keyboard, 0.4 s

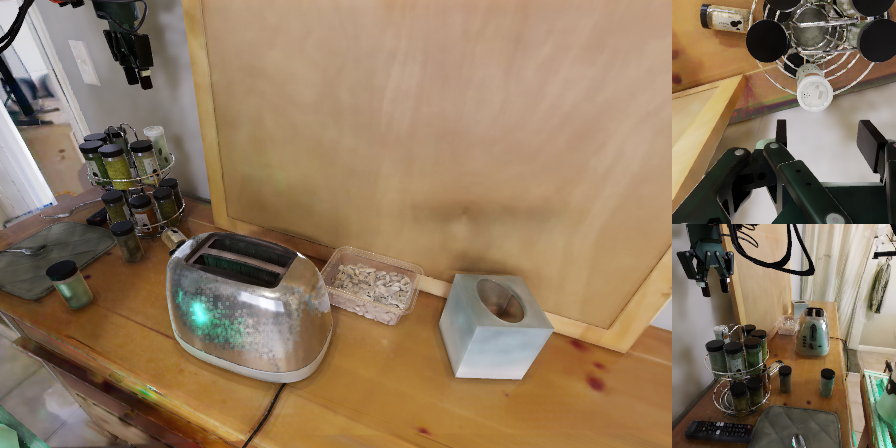R -415 176 750, 2 100 -1, -79 2 62, 55. Camera 519, 3 58 82, 100 -5 0

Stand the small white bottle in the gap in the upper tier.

> x1
